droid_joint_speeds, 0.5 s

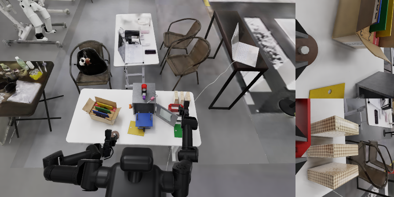R joints -37 -19 7 -58 -18 34 4, 695 -355 76, 84 0 -55, 0 -100 0, 27. L joints -12 74 -60 -131 74 0 55, 366 245 76, 76 0 -65, 0 -100 0, 40. Camera -106 -48 1380, 56 2 -83, 6 -100 2

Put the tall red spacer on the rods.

[0.05, -0.05, -0.04, -0.27, -0.09, 0.20, -0.02, 1.00, 0.00, 0.00, 0.00, 0.00, 0.00, 0.00, 0.00, 0.63]
